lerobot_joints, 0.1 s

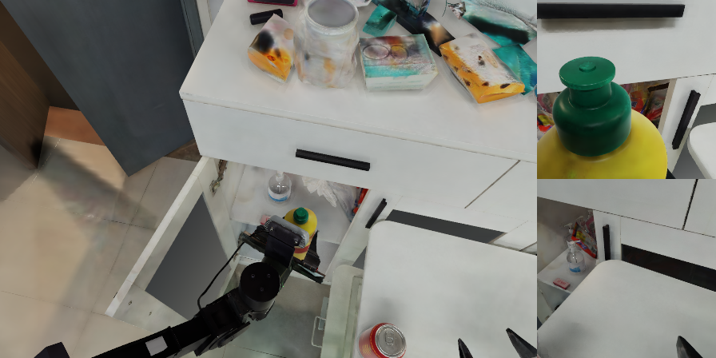R joints -43 45 34 -23 -59 -30, 264 -344 179, 89 33 -32, 34 -94 -2, 84. L joints -46 103 60 33 -25 -4, 421 -23 151, 92 -34 -20, -35 -94 0, 61. Camera 153 -10 788, 50 9 -86, 17 -99 0
{"right_j1.pos": -42.9, "right_j2.pos": 44.6, "right_j3.pos": 34.0, "right_j4.pos": -22.9, "right_j5.pos": -58.9, "right_j6.pos": -29.9, "right_grip.pos": 96, "left_j1.pos": -46.4, "left_j2.pos": 103.2, "left_j3.pos": 60.1, "left_j4.pos": 33.2, "left_j5.pos": -25.2, "left_j6.pos": -3.9, "left_grip.pos": 70}

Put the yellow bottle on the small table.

{"right_j1.pos": -42.9, "right_j2.pos": 44.6, "right_j3.pos": 34.0, "right_j4.pos": -22.9, "right_j5.pos": -58.9, "right_j6.pos": -29.9, "right_grip.pos": 96, "left_j1.pos": -47.5, "left_j2.pos": 101.8, "left_j3.pos": 63.9, "left_j4.pos": 26.7, "left_j5.pos": -23.2, "left_j6.pos": -3.0, "left_grip.pos": 52}
